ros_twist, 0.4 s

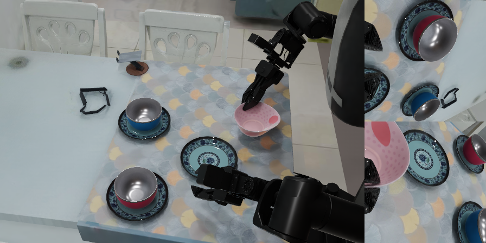R 291 -132 84, 48 54 -69, 47 -83 -32, 5. L 407 226 130, 64 -49 -59, -15 -83 53, 31. Camera 343 879 995, 11 -70 -70, -99 -15 0

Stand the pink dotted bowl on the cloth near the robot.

right_twist: {linear: {x: -0.018, y: 0.029, z: -0.031}, angular: {x: 0.00, y: 0.01, z: 0.00}}
right_gripper: {position: 0.000}
left_twist: {linear: {x: 0.000, y: 0.000, z: 0.000}, angular: {x: 0.00, y: 0.00, z: 0.00}}
left_gripper: {position: 0.032}
